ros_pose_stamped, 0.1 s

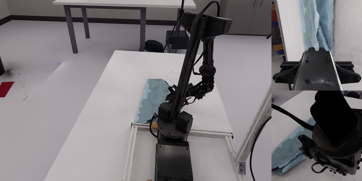R 195 1 46, 25 73 -63, -10 -63 -77, 9. Camera -418 64 524, 80 9 -59, 12 -99 0
pose: {position: {x: 0.1954, y: 0.0013, z: 0.0461}, orientation: {x: -0.898, y: 0.101, z: -0.093, w: 0.418}}
gripper: {position: 0.0088}

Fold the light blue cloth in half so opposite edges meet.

pose: {position: {x: 0.1959, y: -0.0025, z: 0.0386}, orientation: {x: -0.900, y: 0.106, z: -0.094, w: 0.412}}
gripper: {position: 0.0000}
